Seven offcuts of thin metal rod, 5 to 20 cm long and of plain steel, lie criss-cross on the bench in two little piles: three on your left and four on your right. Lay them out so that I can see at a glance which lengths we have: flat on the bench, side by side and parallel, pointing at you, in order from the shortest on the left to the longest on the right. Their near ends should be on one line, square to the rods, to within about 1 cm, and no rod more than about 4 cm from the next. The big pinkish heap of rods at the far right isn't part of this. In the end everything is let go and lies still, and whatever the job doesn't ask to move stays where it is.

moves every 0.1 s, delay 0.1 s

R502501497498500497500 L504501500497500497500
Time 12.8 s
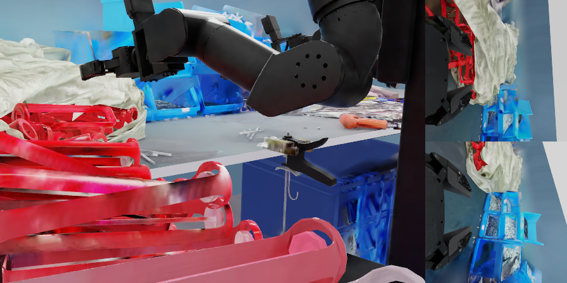C512 R511526579418530549551500586083e629516497 L439521493435525572574500567082e542515392

R503502495496501494500 L508503500495499495500
R505498491493502491487 L514500503492499492486e479503502
R506498487491502488487e485504527 L519503504489499488486e470506513
R507496485490502485476e467507534 L523500505486500486476
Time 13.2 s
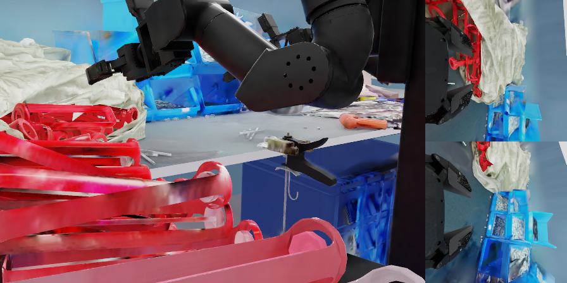C512 R513530574424547546553504585076e624517501 L444526493438543566573499569075e537517396

R511497488490502481481 L525500505485499484481
R512492487489502484476 L525496503488498486476
R506492497494502490484 L512493506492499491484e435492503
R515501495489504484489e495481571 L517503498486498486489e426486502
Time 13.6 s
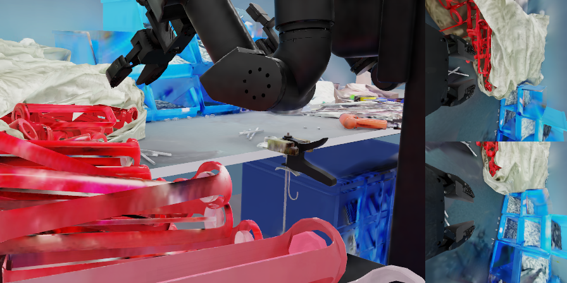C512 R515530568435564540554503584050e614517516 L453527495446562557572498570049e523518408

R521502489485505478483e513460600 L525504495480497480484e384457464
R526501485481505472486e529426631 L533504492475497474486e349419448
R536508482476507465478e528399644 L539515480467495467478e334385453
R550520483474510456484e516383635 L539534461457491462484e345368473
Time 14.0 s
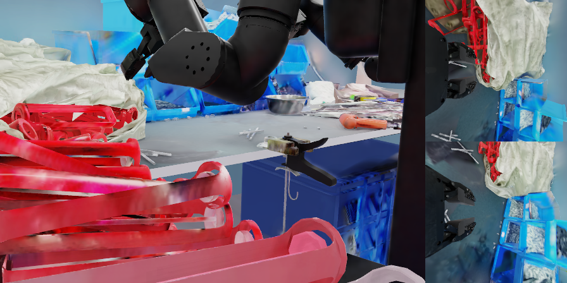C512 R510525560437572530550508586032e616506538 L463519509456565562577492563032e499508404

R562530489474513450489e500381611 L530549442448486461488e372367495
R565531498478514450495e487391581 L516552432445482465495e405379512
R555524503484514458500e481414552 L507542437450482472500e435401523
R540515502487511467500e476435532 L504529451458484477500e458423530
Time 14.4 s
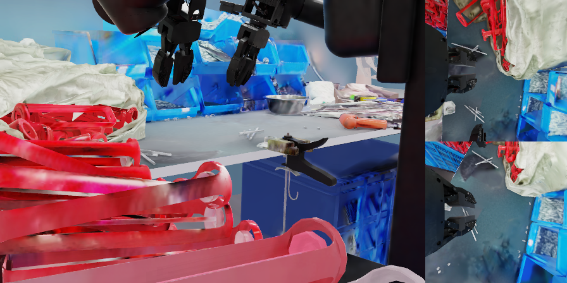C512 R523532550479597508559507580022e613479566 L478530502486595528573491568021e468482406

R524507502492506478500e480459517 L501515470471489485500e476450527
R510503503497503488500 L500504491486496494500
R503501500498501495500 L504501500496500497500
hold
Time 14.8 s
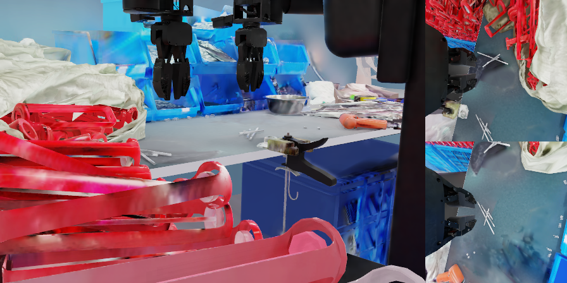C512 R530534550500600499564500577021e608466573 L480534495500600500565500576021e460467413

hold
hold
hold
L498508498501494501500
L497516496501489502500
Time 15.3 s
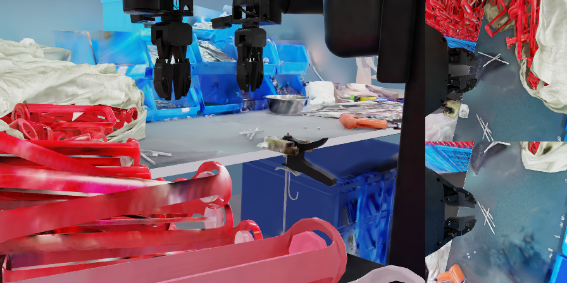C512 R530534550500600499564500576021e607466573 L479534495499600501562500578021e461468412

L498529491501481503500
L498537490502475504500e503506483
L499542486502473505500e504507486
L497541486501474506500
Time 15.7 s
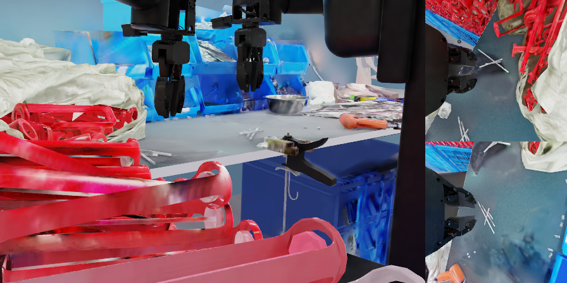C512 R530534550500600499564500576021e607466573 L476548492492600503533500594021e462472407

L500534488500480504500
L503526491500485502500
L503513497500493501500
L504505499e499498502
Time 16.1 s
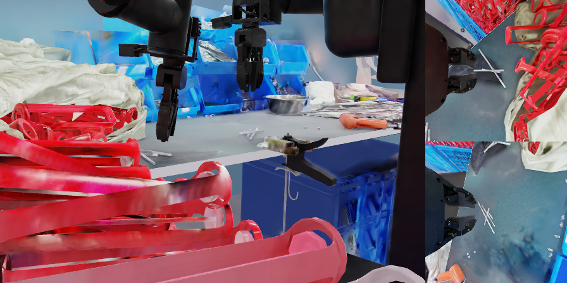C512 R530534550500600499564500576021e607466573 L476558488487599501511501599021e464476406

Le498496502
hold
hold
hold
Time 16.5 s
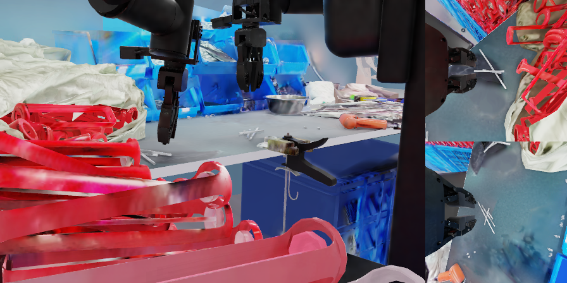C512 R530534550500600499564500576021e607466573 L476558489487599501511501599021e464475406

hold
hold
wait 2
L500509501
L500519502
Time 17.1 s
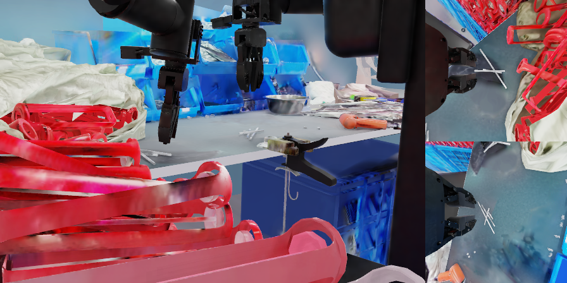C512 R530534550500600499564500576021e607466573 L476559489487599501511500599021e464476407

L501521500
L501517498
L500510499e498496503
L500506499e496493504
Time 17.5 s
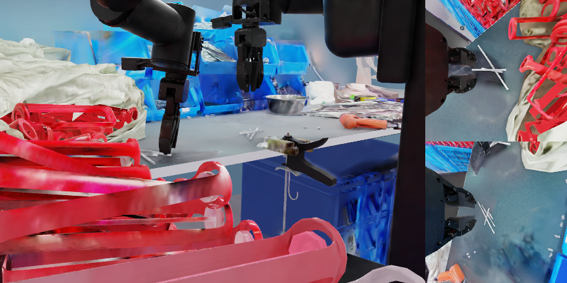C512 R530534550500600499564500576021e607466573 L477566489487599501511500599021e465477408

L498501500500500500479
L498500500501499500479
L498500499500499500486
L499501498500500500495e498496501
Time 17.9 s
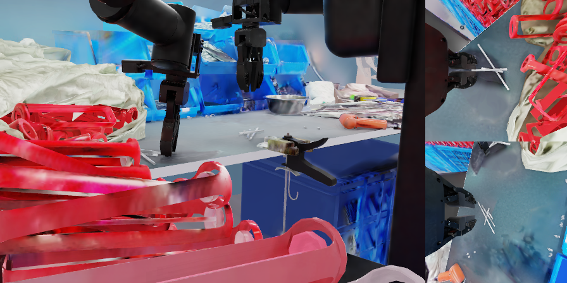C512 R530534550500600499564500576021e607466573 L476566490487599502511500599005e464476409

L499501499500500500495
L499500499500500500495
hold
R499504501500505500493 L499491499
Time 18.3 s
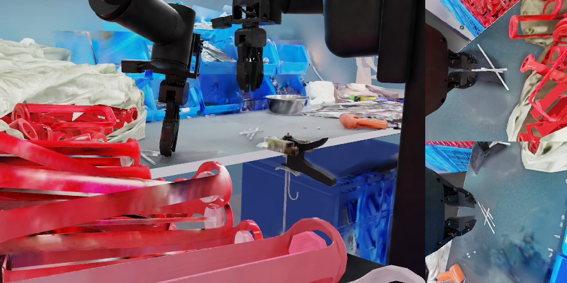C512 R530534550500600499564500576021e607466573 L476566490487599502511500599005e464475409

R499508502499510499493 L500481499
R500516503497517498495 L505475509500503500495
R499521505496523497500e502496501 L511474517501507499495
R499525508495529496500e503496501 L523480530501514497495e494488528
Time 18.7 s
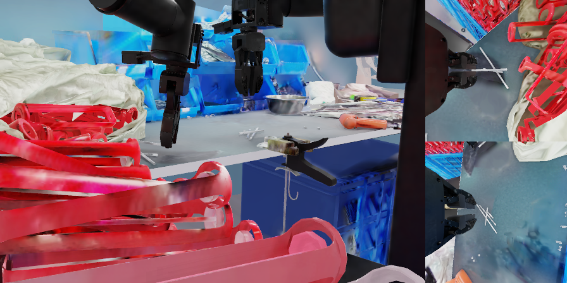C512 R529539552502600495581501559016e608467573 L479558491488599501515501599005e463473412

R499526510495531496500 L530486537500519496495e496488539
R499528509494532497500 L536494546499523496495
R500530508493532498500 L539501549499524496495
R499527508493530499500 L539508547499523496495
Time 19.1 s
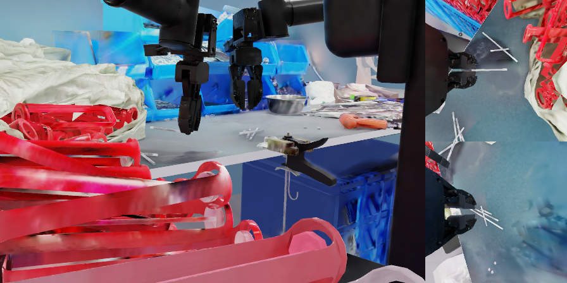C512 R528550555502599486598501517016e610468572 L493556508496600502545500590005e463470428

R499523507494527499500 L535511542498521497495
R499517505496520500500 L525509531498515498495
R499512503497514500500 L518506522499511499495
R499506502499507500500 L507504511499505500495e505493517
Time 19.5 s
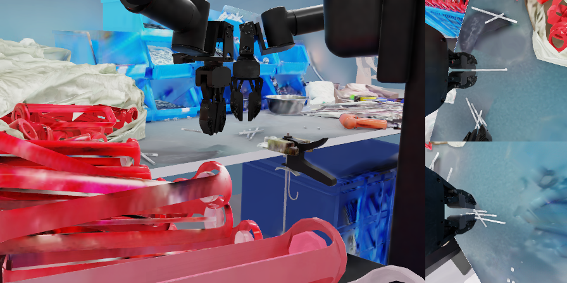C512 R527557557497598479599500487016e612472571 L504559520499600500564500577005e468471445

R499502501e502507497 L503501504e501493508
Re501506497 L498499501
R499500497
hold
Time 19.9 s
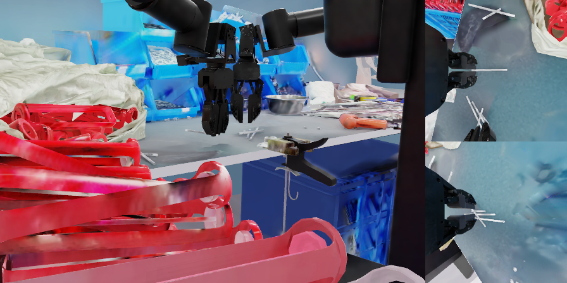C512 R527558558497598479599500485016e613473570 L505560521499600500565501576005e469470448

hold
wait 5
R499509500 L501507500500501499495
R499518499 L502515500
R501520499 L501517498500501500495
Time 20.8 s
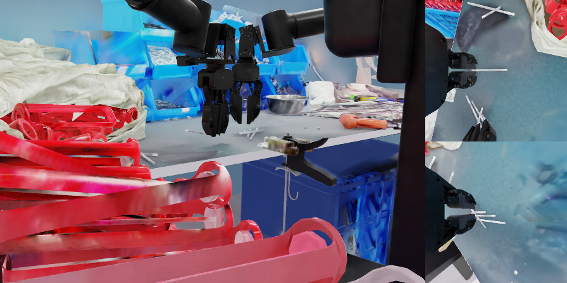C512 R526560557496598480599501485016e612474569 L505562522500600500565500576005e470470448

R502517500 L502514498
R501510501e500510495 L501508499
R502507501e502510495 L500504499
R502504499499500500485 L500502499500501500514
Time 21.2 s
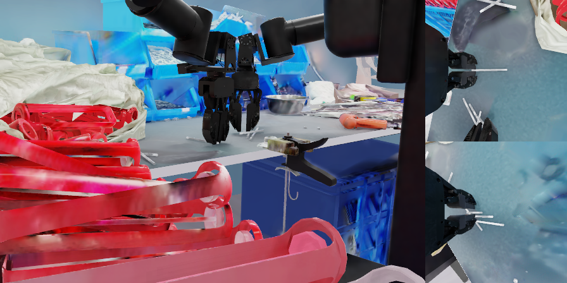C512 R526564557496598480599501486016e611477568 L506565522500600501566500575005e471472449

R502502500499500500485 L500502499500501500509
R503502501500500499490 L500502499500501500507
R503503501500501499495
R503503501500501499495
